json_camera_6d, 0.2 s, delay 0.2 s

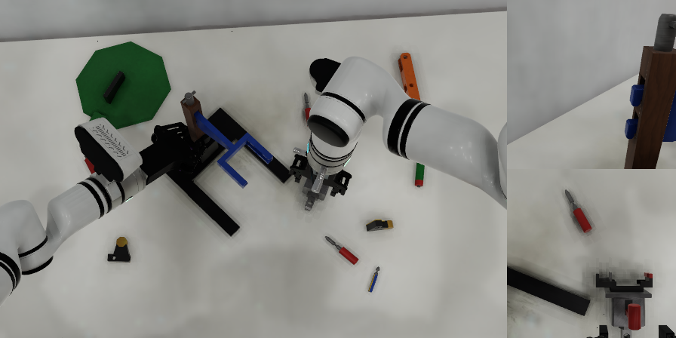R 101 21 994, 0 28 96, 93 36 -11, 53. L -90 -56 1020, 61 -45 65, 72 67 -20, 20. Camera 1038, 0 -29 -96
{"right": {"position": [0.101, 0.021, 0.994], "rotation": [0.376, -0.890, 0.259, 0.926, 0.361, -0.108], "gripper": 0.053}, "left": {"position": [-0.090, -0.056, 1.020], "rotation": [0.343, -0.590, -0.731, 0.715, 0.668, -0.204], "gripper": 0.020}}

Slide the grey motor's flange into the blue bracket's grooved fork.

{"right": {"position": [0.105, 0.021, 1.020], "rotation": [0.374, -0.888, 0.267, 0.928, 0.355, -0.118], "gripper": 0.054}, "left": {"position": [-0.090, -0.056, 1.020], "rotation": [0.343, -0.589, -0.731, 0.715, 0.669, -0.204], "gripper": 0.000}}
